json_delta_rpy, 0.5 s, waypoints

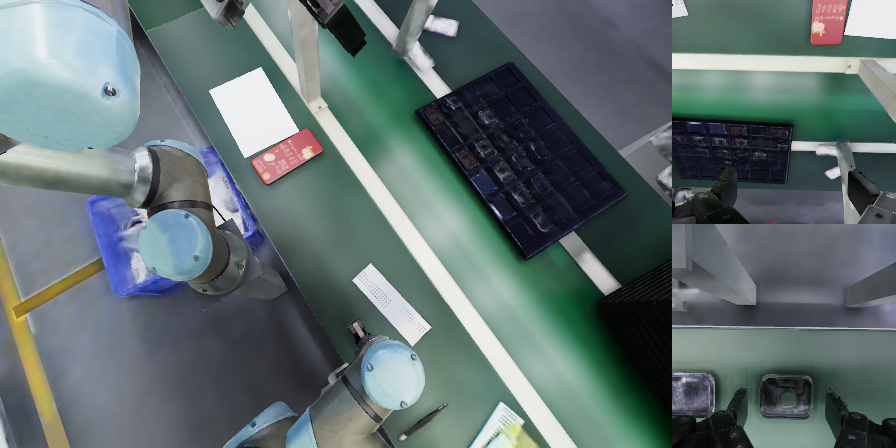R 193 -91 30, 0 0 -100, 0 100 0, 66. L 375 315 425, 49 -2 -87, 0 100 -3, 88. Camera 175 11 765, 14 22 -96, 84 -54 0

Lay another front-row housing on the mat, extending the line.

{"right": {"position": {"x": 166.4, "y": 56.2, "z": 88.8}, "rotation": {"roll": 0.1, "pitch": -0.3, "yaw": -0.3}, "grip": 0.76}}
